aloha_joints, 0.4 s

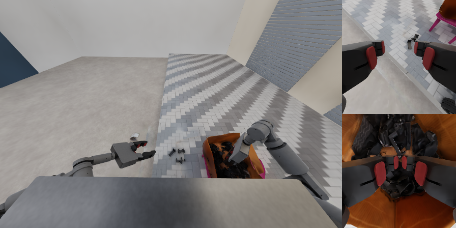R joints 125 -69 60 95 37 -114 -19, 430 -458 217, -1 0 -100, -78 63 1, 24. L joints -73 -53 133 -120 -7 34 -10, 526 184 224, 50 -56 -66, -74 -67 1, 106. Torso joints 85. Base. Camera 135 -3 1022, 72 0 -70, 1 -100 1
[-1.279, -0.933, 2.330, -2.096, -0.129, 0.588, -0.171, 1.00, 2.177, -1.201, 1.044, 1.652, 0.640, -1.994, -0.325, 0.22, 0.085, 0.000, 0.000, 0.000]

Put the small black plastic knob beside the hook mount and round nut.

[-1.279, -0.933, 2.330, -2.096, -0.129, 0.588, -0.171, 1.00, 2.147, -1.201, 1.032, 1.623, 0.614, -1.936, -0.341, 0.43, 0.085, 0.000, 0.000, 0.000]
